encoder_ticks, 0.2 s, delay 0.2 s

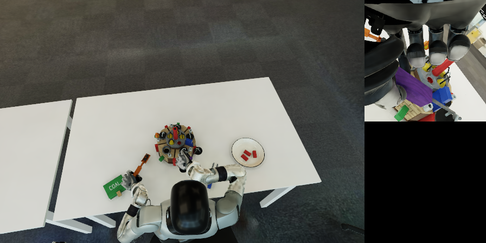R joints -61 -35 58 -45 -65 20 82, 249 -1 196, 38 -30 -88, -62 -79 0, 16, tips -11 -82 133, -12 -111 133, 2 -82 86, 16 -84 82, 28 -86 76. L joints 15 37 -10 -37 -8 74 37, 251 269 54, 67 -24 -70, 45 88 13, 17, tips 16 82 133, 14 112 132, 17 82 84, 30 83 78, 44 87 71. Camera -136 10 1121, 56 0 -83, -2 -100 -2
1354,1653,2712,1540,1313,2270,2984,16,-11,-82,133,-12,-111,133,2,-82,86,16,-84,82,28,-86,76,2222,2472,1930,1624,1956,2892,2468,17,16,82,133,14,112,132,17,82,84,30,83,78,44,87,71

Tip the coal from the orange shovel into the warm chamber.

1497,1412,2641,1477,1381,2231,2817,0,-11,-82,133,-12,-111,133,2,-82,86,16,-84,82,28,-86,76,2169,2654,1942,1665,1926,2704,2293,0,16,82,133,14,112,132,17,82,84,30,83,78,44,87,71
